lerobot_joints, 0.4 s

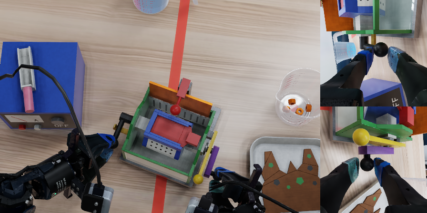R joints -2 45 -56 88 -24 -12 -10, 238 -93 60, 70 42 -58, 69 -18 70, 19. L joints 1 -35 39 73 53 9 -17, 271 95 62, 65 -60 -46, -48 14 -86, 20. Camera 57 -20 913, 33 4 -94, 13 -99 0
{"right_j1.pos": -2.4, "right_j2.pos": 45.4, "right_j3.pos": -56.2, "right_j4.pos": 88.1, "right_j5.pos": -23.7, "right_j6.pos": -12.4, "right_j7.pos": -9.7, "right_grip.pos": 21, "left_j1.pos": 0.9, "left_j2.pos": -35.5, "left_j3.pos": 39.4, "left_j4.pos": 72.8, "left_j5.pos": 53.3, "left_j6.pos": 9.3, "left_j7.pos": -17.4, "left_grip.pos": 22}

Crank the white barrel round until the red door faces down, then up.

{"right_j1.pos": -5.9, "right_j2.pos": 50.5, "right_j3.pos": -55.9, "right_j4.pos": 93.9, "right_j5.pos": -23.0, "right_j6.pos": -14.9, "right_j7.pos": -10.9, "right_grip.pos": 33, "left_j1.pos": 5.1, "left_j2.pos": -40.1, "left_j3.pos": 37.8, "left_j4.pos": 81.4, "left_j5.pos": 51.4, "left_j6.pos": 7.2, "left_j7.pos": -15.8, "left_grip.pos": 33}
